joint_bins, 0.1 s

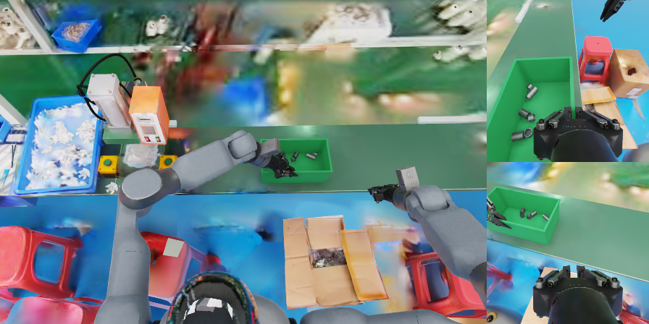R joints -68 -31 5 103 103 -20 -14, 456 -474 161, 48 14 -87, 27 -96 -1, 13. L joints -25 -86 77 -57 -67 21 38, 551 -237 81, -1 -67 -74, -100 1 0, 7. Camera 23 -49 1257, 44 1 -90, -1 -100 -1

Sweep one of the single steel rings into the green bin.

128 128 128 128 128 128 128 34 130 128 125 128 132 129 129 0
